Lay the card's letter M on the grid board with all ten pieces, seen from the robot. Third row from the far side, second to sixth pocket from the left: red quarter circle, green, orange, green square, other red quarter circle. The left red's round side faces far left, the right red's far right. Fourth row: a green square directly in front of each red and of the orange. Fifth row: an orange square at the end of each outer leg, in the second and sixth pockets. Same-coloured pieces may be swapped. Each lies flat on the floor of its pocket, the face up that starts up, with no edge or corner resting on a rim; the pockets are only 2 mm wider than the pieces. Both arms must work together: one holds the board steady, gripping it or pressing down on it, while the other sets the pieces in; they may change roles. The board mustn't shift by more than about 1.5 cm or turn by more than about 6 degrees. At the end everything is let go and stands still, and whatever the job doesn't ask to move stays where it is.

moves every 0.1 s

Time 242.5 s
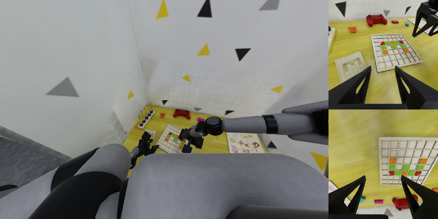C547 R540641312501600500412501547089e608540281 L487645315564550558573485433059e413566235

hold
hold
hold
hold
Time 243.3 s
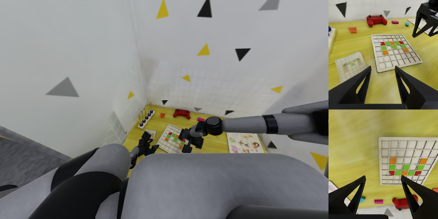C547 R540641312501600500412500547089e608540281 L487645315564550558573485433059e413566235

done
